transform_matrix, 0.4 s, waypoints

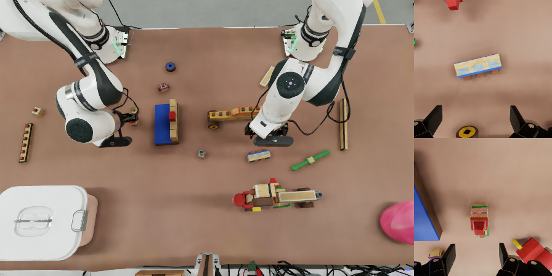R 420 -335 109, -54 -3 -84, 7 -100 -1, 63. L 524 234 123, 2 1 -100, -3 -100 -2, 90. Camera 830 28 933, -35 -2 -94, 0 100 -2
right matrix: 0.841 0.070 -0.537 0.420 0.065 -0.997 -0.027 -0.335 -0.537 -0.012 -0.843 0.109; gripper: 0.063
left matrix: 0.999 -0.029 0.024 0.524 -0.030 -0.999 0.015 0.234 0.023 -0.015 -1.000 0.123; gripper: 0.090

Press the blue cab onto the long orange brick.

right matrix: 0.841 0.070 -0.537 0.420 0.065 -0.997 -0.027 -0.335 -0.537 -0.012 -0.843 0.110; gripper: 0.064
left matrix: 0.980 0.198 0.000 0.543 0.198 -0.980 0.003 0.229 0.001 -0.003 -1.000 0.088
